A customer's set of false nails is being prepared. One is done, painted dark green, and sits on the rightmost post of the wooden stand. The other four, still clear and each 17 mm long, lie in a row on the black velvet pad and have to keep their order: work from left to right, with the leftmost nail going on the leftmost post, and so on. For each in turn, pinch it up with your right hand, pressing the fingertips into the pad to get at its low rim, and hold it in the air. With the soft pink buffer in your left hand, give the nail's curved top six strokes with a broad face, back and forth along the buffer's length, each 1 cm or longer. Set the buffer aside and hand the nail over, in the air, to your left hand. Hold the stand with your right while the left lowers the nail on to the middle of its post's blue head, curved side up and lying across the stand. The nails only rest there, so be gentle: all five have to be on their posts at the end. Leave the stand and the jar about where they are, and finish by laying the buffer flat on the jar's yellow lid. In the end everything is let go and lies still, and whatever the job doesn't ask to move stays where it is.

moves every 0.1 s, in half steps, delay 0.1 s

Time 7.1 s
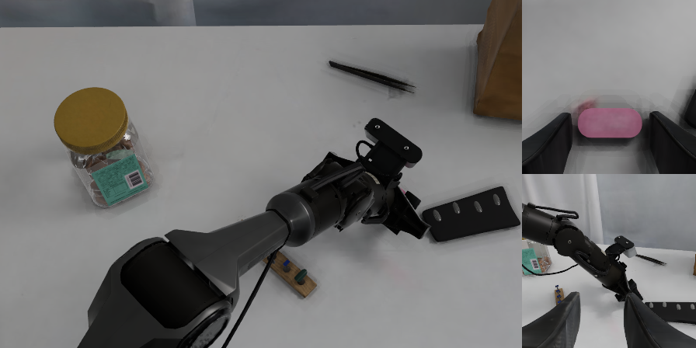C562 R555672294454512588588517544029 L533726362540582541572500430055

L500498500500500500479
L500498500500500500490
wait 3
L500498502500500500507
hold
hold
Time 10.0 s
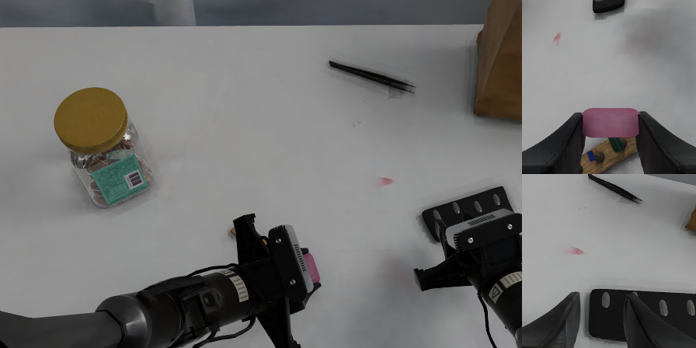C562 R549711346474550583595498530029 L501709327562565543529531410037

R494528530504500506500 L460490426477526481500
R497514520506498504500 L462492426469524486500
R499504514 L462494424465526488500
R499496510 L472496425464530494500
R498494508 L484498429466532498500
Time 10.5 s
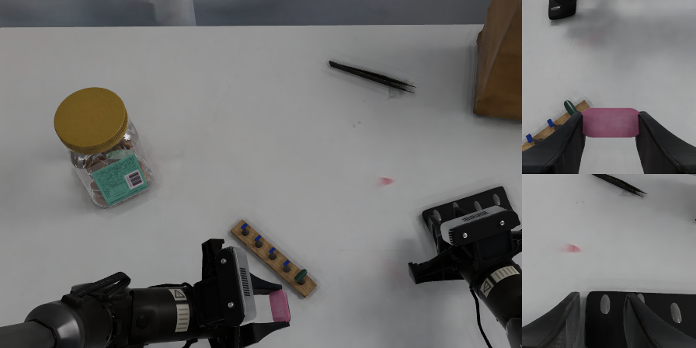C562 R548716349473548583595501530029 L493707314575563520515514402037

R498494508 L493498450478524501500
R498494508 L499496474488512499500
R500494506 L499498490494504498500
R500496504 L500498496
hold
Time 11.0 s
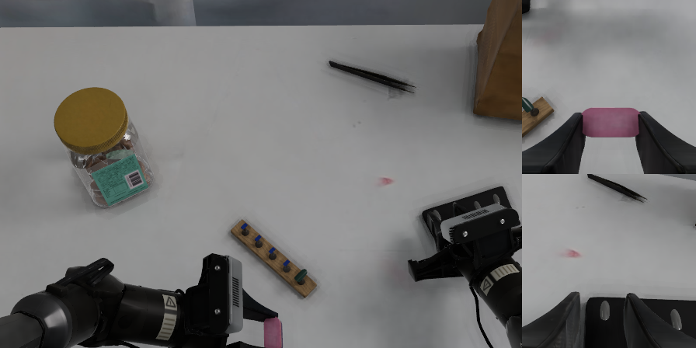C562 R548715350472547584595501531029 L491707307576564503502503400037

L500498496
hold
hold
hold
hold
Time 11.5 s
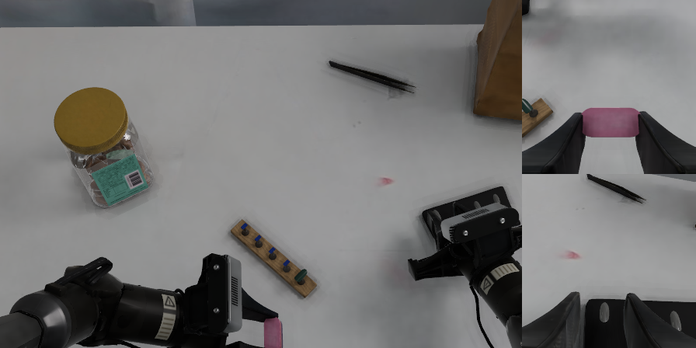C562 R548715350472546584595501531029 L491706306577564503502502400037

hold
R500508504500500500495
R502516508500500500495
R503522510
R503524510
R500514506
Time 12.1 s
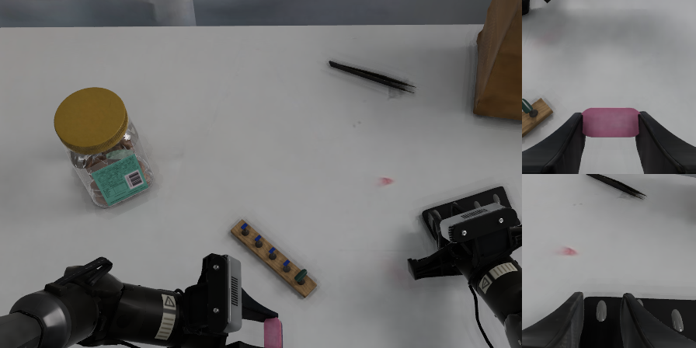C562 R548717351472547584595501531025 L491706306577564503502501400037

R500506504
hold
hold
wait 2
R500504498500500500495
R502508498500500500495
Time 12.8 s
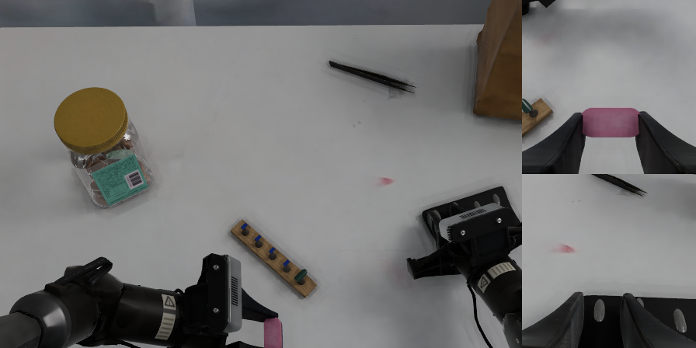C562 R548719352472546584595501531024 L491706306577564503502501400037

R502514498
R500516498
R500516498
R500516498
R500514496
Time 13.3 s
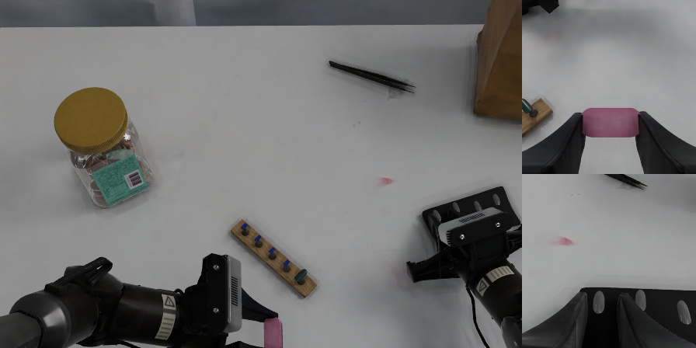C562 R548722352472546584595501531020 L491706306577564503502501400037

R502516494
R502512494
R502510494
R502510494
R502510494
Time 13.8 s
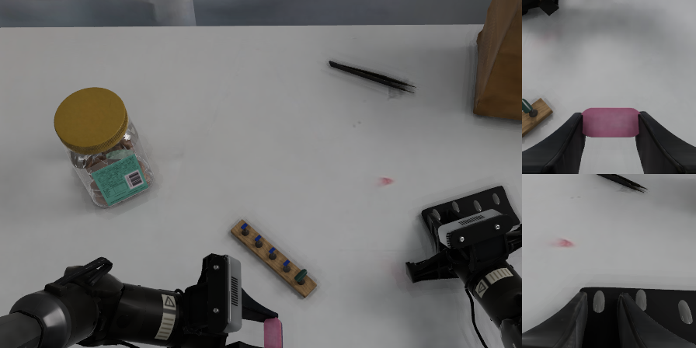C562 R548722352472544585595502531020 L491706306577564503502501400037

R502510494
R502510494
R502510494
R502510494
R502510494
R502510494
R502508494
R502508496
R502508496
R502506496
R502506496
R500506496
R500504498
R500504498
R500504498
hold
R500502498500500500487
R500502498500500500487
R500502498500500500495
hold
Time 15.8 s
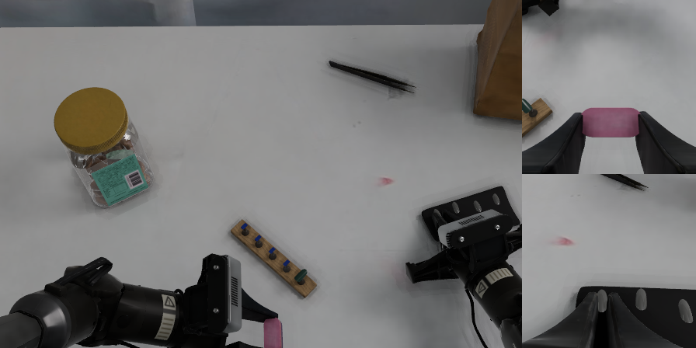C562 R548723352472545585595502531006 L491706306577564503502501400037

hold
hold
R500502500498500500508
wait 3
R498486506504500502500
R497472514508500502500
R497460512510500503500
R497446512514500503500
R497442510516500503500
R497436512518500505500
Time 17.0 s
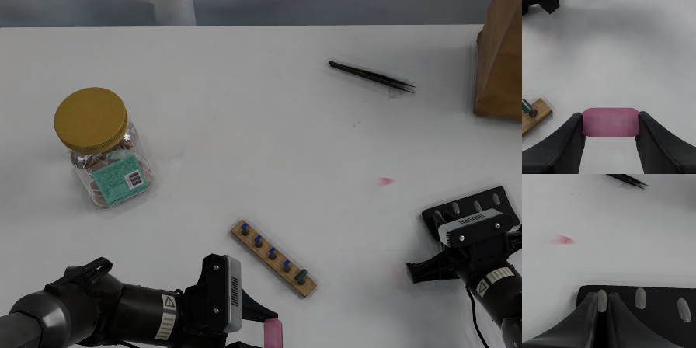C562 R549722352472546584595501531006 L491706306577564503502501400037

R482434503518492507500
R467434492516486507500
R446438473513472509500
R434442460511462511500
R415444443509450514500
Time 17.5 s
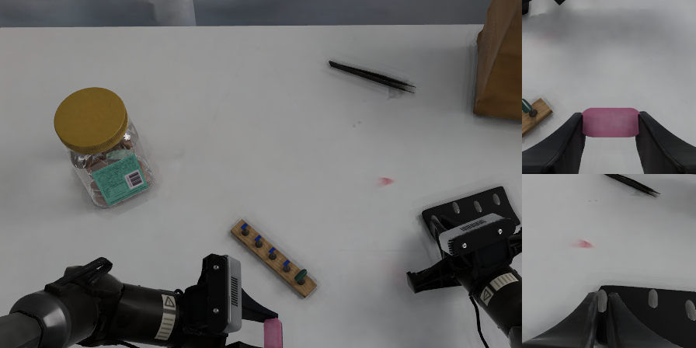C562 R545718347465546581592503539006 L491706306577564503502501400037

R404446431507442516500
R397446422507434516500
R395446416507430514500
R397448416509428512500
R399450418509426510500
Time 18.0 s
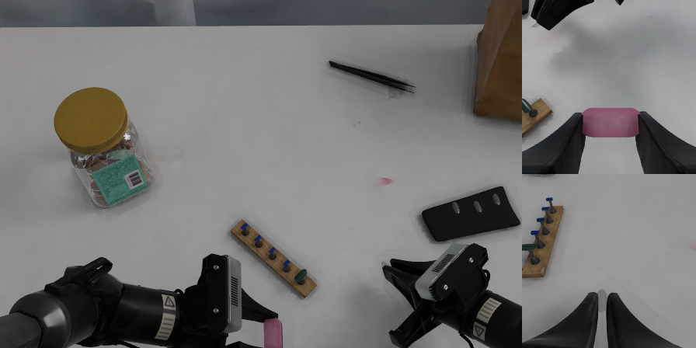C562 R526715329432547557568510573006 L491706306577564503502501400037

R402450423512426507500
R402450427514426507500
R410450435518430505500
R417452443520434505500
R427456456520442505500
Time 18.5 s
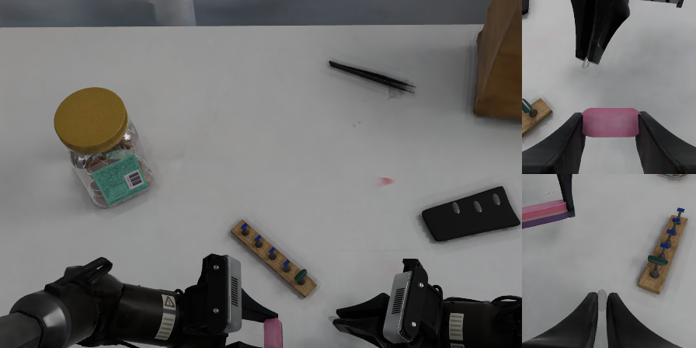C562 R509712312414547518525508596006 L491706306577564503502501400037

R434460466520448505500
R455466481512466507500
R473470491506482508500
R484472499505492510500
R486470503505494510500
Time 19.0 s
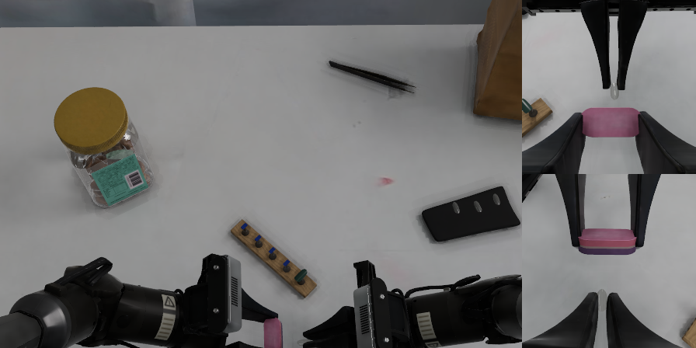C562 R501710306413549499500501600006 L491706306577564503502501400037

R486470503505496512500
R486470505505496512500
R488472501503496510500
R490478501502496508500
R494484498502498506500
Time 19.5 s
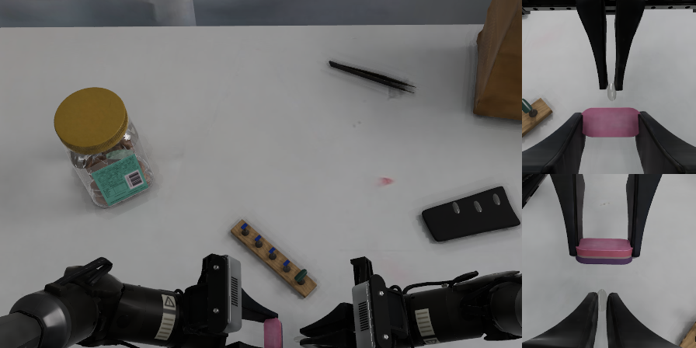C562 R500709307412547499499500600006 L491706306577564503502501400037

R498490498
R500494500
hold
hold
hold
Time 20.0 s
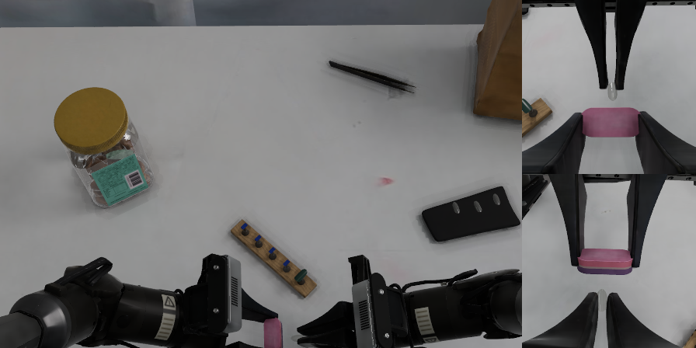C562 R499707306410545498498499600006 L491706306577564503502501400037

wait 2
L510500499
L518498497
L524500499
L526502505
L519504509
L513506511
L509504512
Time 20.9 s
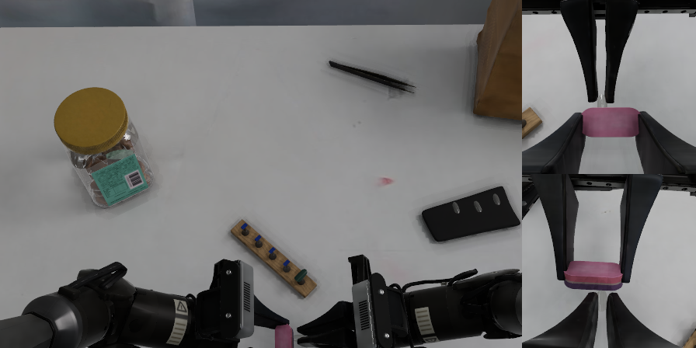C562 R499707306410544498498499600006 L494707305577564501501500400037

L507502512
L505500512
L505500510
L505500510
L505500510
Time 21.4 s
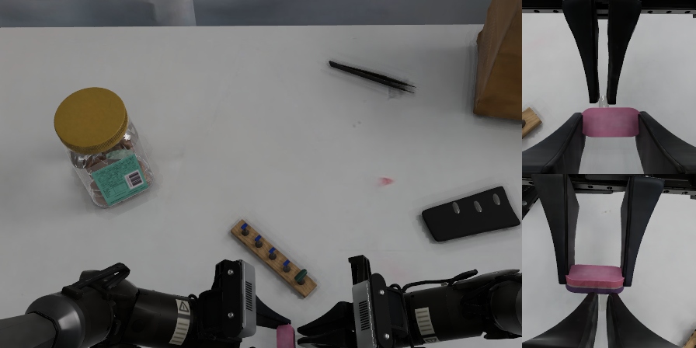C562 R499707306410545498498499600006 L495707305577564501502499400037

L503500510
L502498506
hold
hold
hold
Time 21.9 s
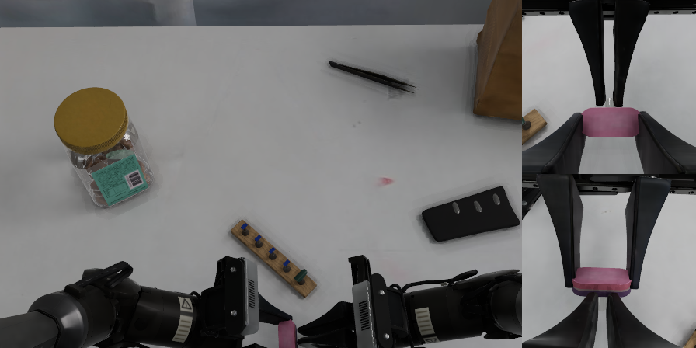C562 R499707306410545498498499600006 L495707306577564503503501400037

hold
L502502500
L504504502
L503504510504496500500
L501502520506492502500
L499500516506494502500
L499500510
L499502484496506500500
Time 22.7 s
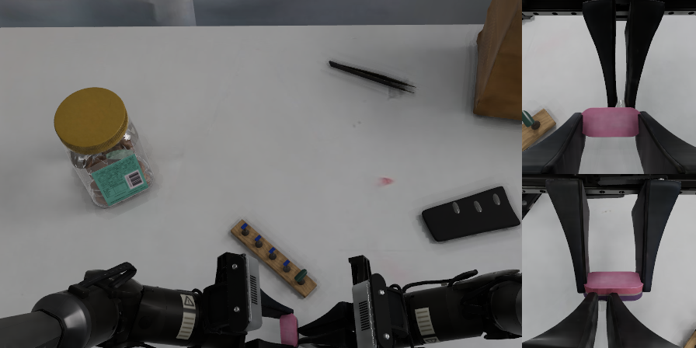C562 R499707306411545498498499600006 L496708308577564506506503400037

L500502462488514501500
L500502464490514501500
L500500472492510498500
L500498504502500500500
L500498528508490500500
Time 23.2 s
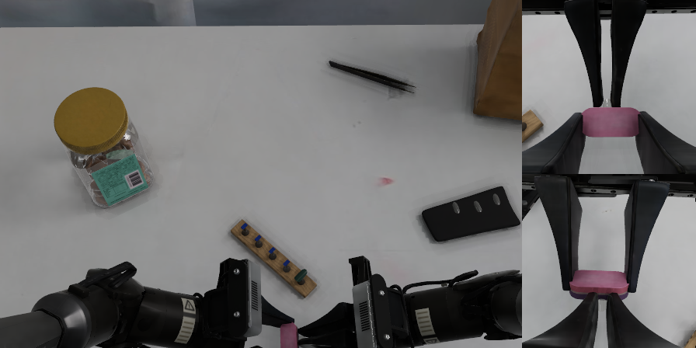C562 R499707306411545498498500600006 L496708305577564501502500400037

L499500526508490500500
L499500518506492500500
L499500486496506500500
L500502458488516501500
L502502460490514501500
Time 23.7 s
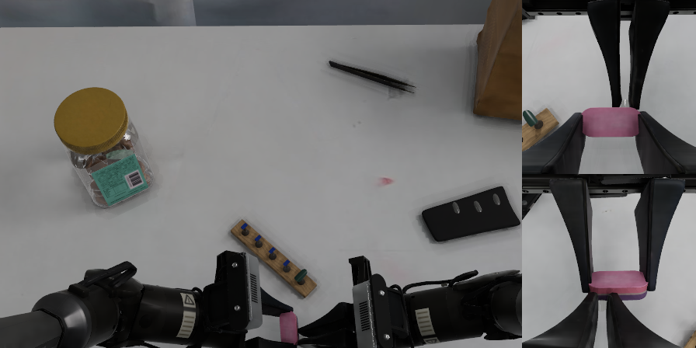C562 R499707306411545498498500600006 L496708308576564506505503400037

L502500472492510498500
L500498504502498498500
L497498526510490499500
L497500524508492500500
L497502516504494500500
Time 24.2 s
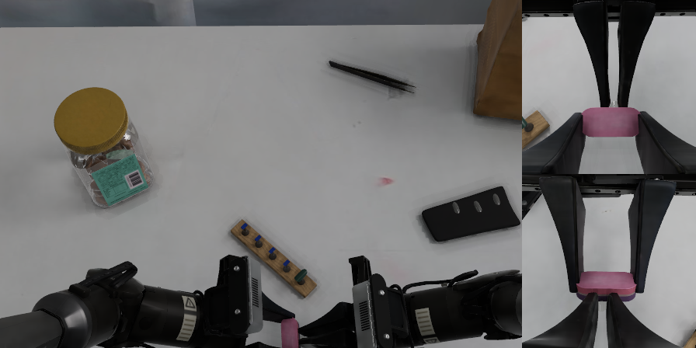C562 R499707306411545498498499600006 L496707307577564505504503400037

L499502484494506500500
L500502460488514501500
L498502462488512501500
L498500472492510498500
L498500502502500500500
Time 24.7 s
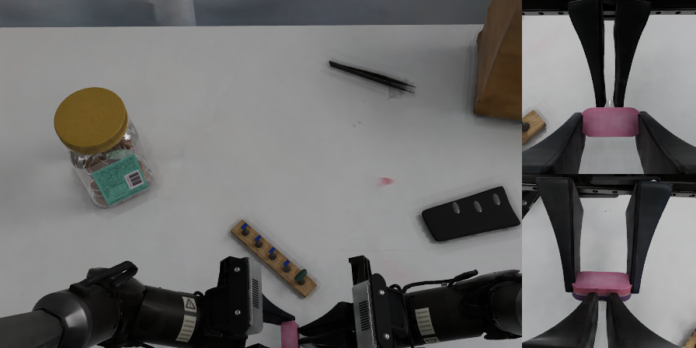C562 R499707306411545498498499600006 L496708306576564502502500400037

L498500528510490499500
L497500524508490500500
L497500516506492500500
L478498509500492502500
L460496508500492504500
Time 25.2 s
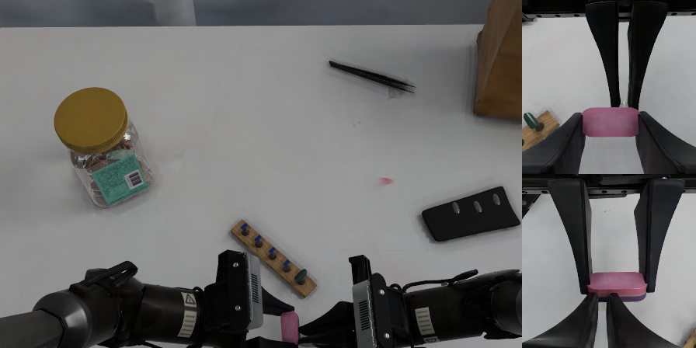C562 R499707306411545498498499600006 L496707309577564507506504400037

L453514519497482510500
L454534529491476517500
L464550532489474521500
L472558534487474523500
L480554531489478521500
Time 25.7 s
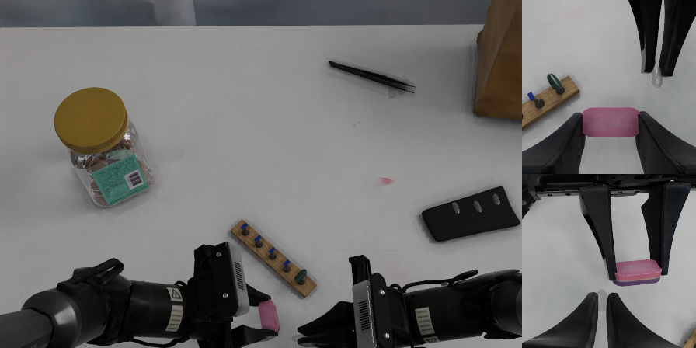C562 R499707306411545498498499600006 L489712314569571515518502402037

L488548529491480519500
L493544520491486515500
L495540514491488515500
L494534508494492508500
L496528504496496504500
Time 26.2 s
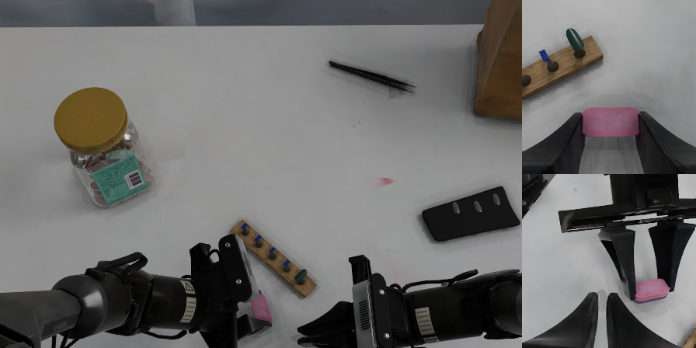C562 R499707306411545498498499600006 L487722319558580517530499404037

L498518502
L498510500
hold
hold
hold
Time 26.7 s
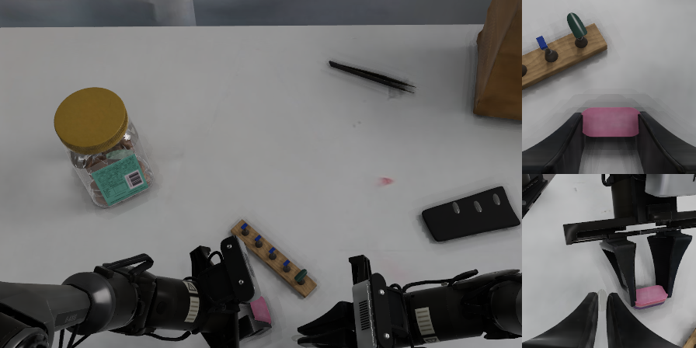C562 R499707306411545498498499600006 L486724319557581517531498405037

L498500500500500500518
L498500500500500500518
L500500500500500500509
hold
hold
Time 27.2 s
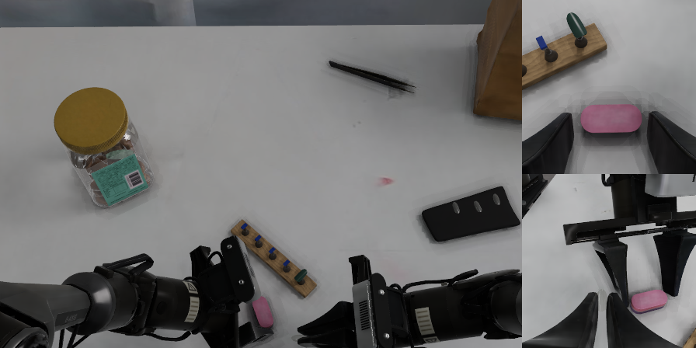C562 R499707306411545498498499600006 L486724319557581517531498405054

hold
L500482496502502498500
L502464494502504494500
L507448480505514484500
L510440465509522473500
L515444449508528467500
L517452441508532465500
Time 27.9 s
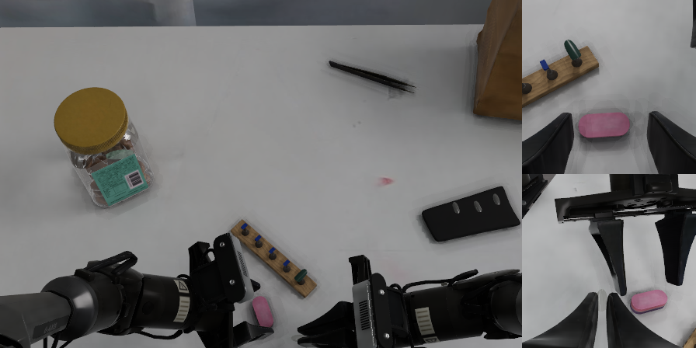C562 R499707306410545498498499600006 L487717317565575515524499403054

L523460445508530467500
L527464450508528467500
L532470462507522474500
L536478470503518480500
L533490478499512488500
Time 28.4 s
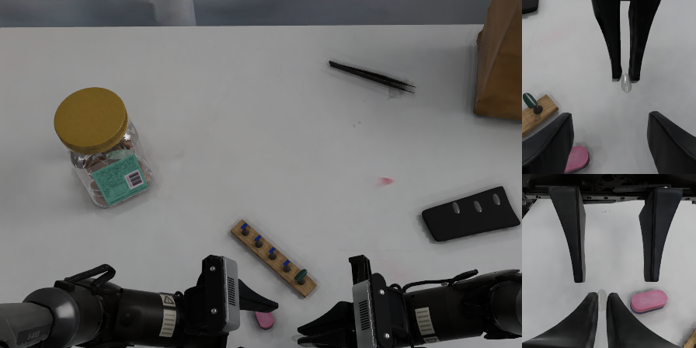C562 R499707306410545498498499600006 L492710308580559506505503400054

L531494484498506494500
L524494493
L514494495
L506498498
L504500498
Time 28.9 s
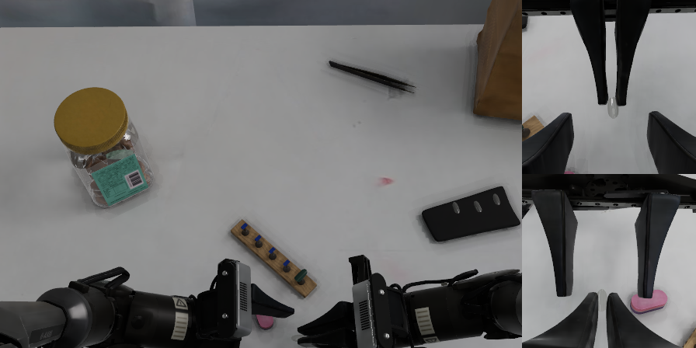C562 R499707306410545498498499600006 L496709307583556503502502400054

L504500498
L504500496
L504498498
hold
hold
hold
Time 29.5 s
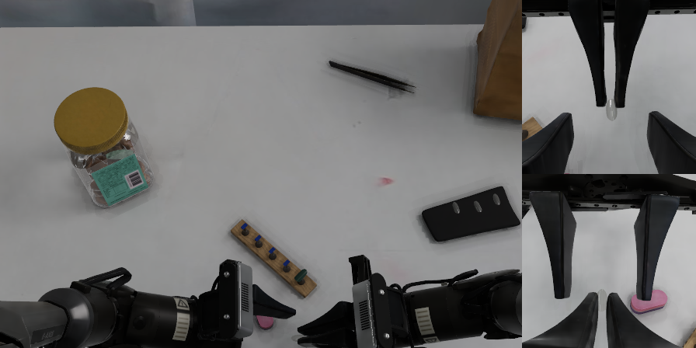C562 R499707306410545498498499600006 L497709306583556503502502400054

hold
L500500500500500498460
L500500500500500498460
L500500500500500500468
L500498498500500500487
hold
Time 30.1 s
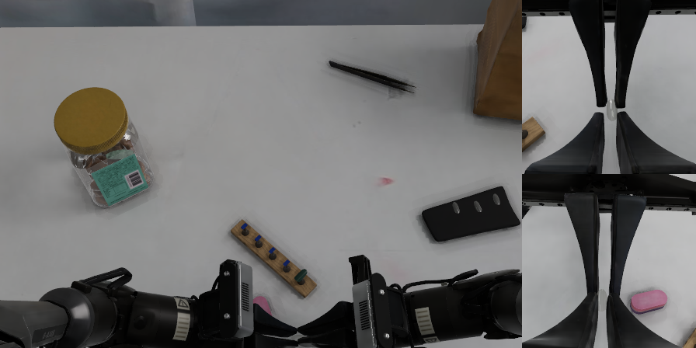C562 R499707306410545498498499600006 L497709306583556503502501400007

hold
hold
hold
L500500500500500500507
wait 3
R500500498500500500533
R500500498500500500533
R500500500500500500519
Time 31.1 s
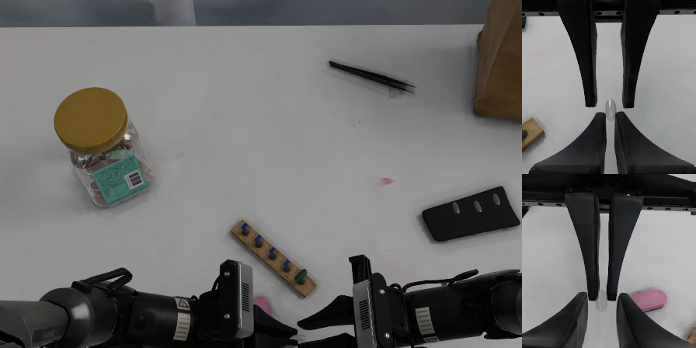C562 R499707307410545498498499600028 L497709306583556502502501400006

hold
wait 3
R506500500
R510500499
R522502505498508500500
R535506512496514502500
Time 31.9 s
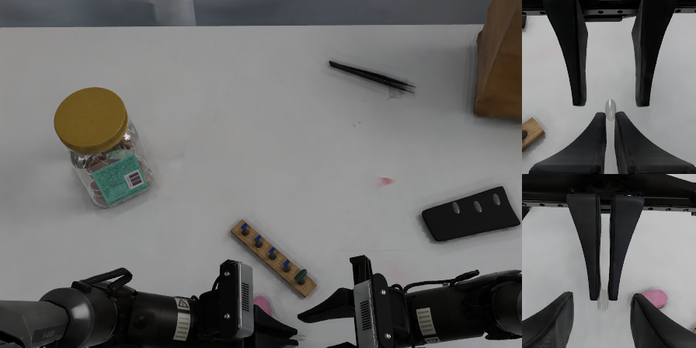C562 R500707306410544499498500600038 L497709306583556502502501400006

R536510526492534504500 L485500515500488502500
R528512540488550505500 L470500532500476502500
R517516553490560505500 L459502556500458506500
R511518561492562502500 L452506577498444508500
R507526562496558498500 L449508593498438508500
